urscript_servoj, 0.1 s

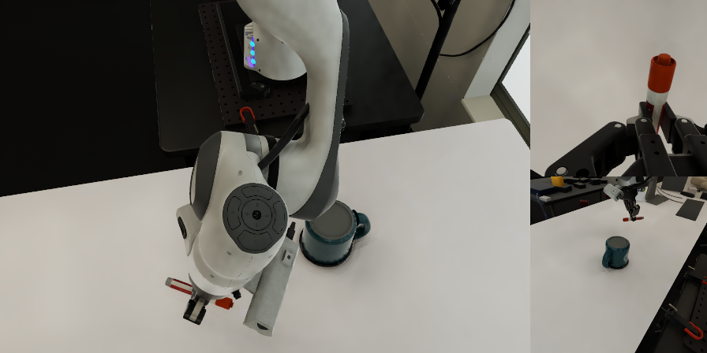R joints -3 35 -19 -110 -12 138 110, 548 -266 84, -17 -27 -95, 85 -53 -1, 16. Camera 836 -219 816, -55 12 -82, 21 98 0
servoj([-0.0506, 0.6027, -0.3363, -1.9121, -0.2062, 2.4028, 1.9123])
rq_move(209)

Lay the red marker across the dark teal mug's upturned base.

servoj([0.0233, 0.4715, -0.3515, -2.0450, -0.2397, 2.3888, 1.9917])
rq_move(255)
